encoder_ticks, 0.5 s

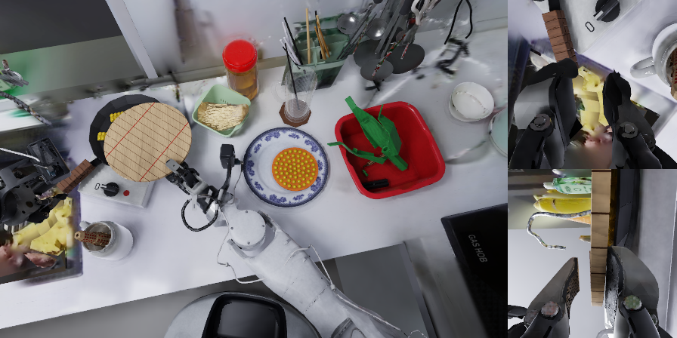R joints -53 -89 27 -65 25 -7 4, 455 230 86, 54 84 -5, -2 -4 -100, 19. L joints 52 31 -44 -131 12 -17 -32, 328 399 211, 45 -11 -88, -68 -68 -26, 17. Camera 218 -6 841, 32 5 -95, 16 -99 0
1446,1035,2360,1311,2333,1970,2091,19,2635,2398,1548,561,2187,1854,1680,17

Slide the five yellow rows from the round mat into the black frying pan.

1446,1035,2360,1315,2334,1971,2090,22,2634,2397,1550,561,2187,1852,1679,17
